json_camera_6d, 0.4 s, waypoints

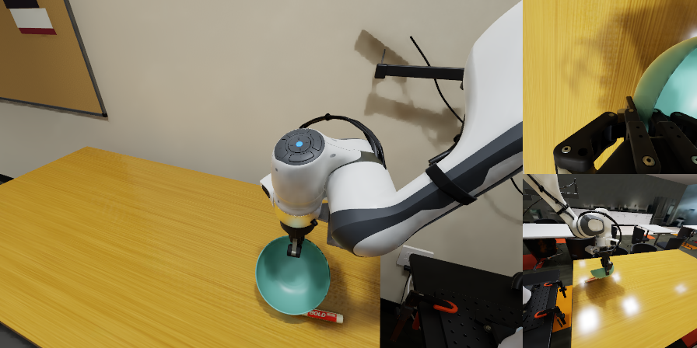R 88 168 625, 10 61 79, -22 79 -57, 9. Camera 612, 0 -85 -53
{"arm": {"position": [0.088, 0.168, 0.625], "rotation": [0.969, 0.117, -0.217, -0.224, 0.787, -0.575], "gripper": 0.009}}

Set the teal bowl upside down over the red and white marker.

{"arm": {"position": [0.120, 0.152, 0.554], "rotation": [0.982, 0.095, -0.164, -0.113, 0.989, -0.101], "gripper": 0.000}}
